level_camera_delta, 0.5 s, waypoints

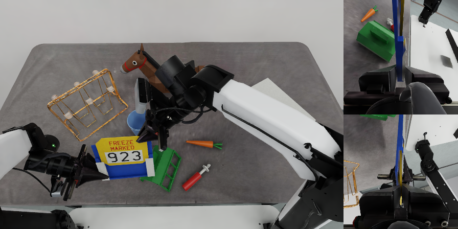R -80 457 209, -72 63 -29, 10 -32 -94, 3. L -191 579 153, 88 47 -9, 9 -36 -93, 12. Camera 695, 0 85 52, 100 0 0

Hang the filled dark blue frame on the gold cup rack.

R501504499499501499497 L500500500500500500488
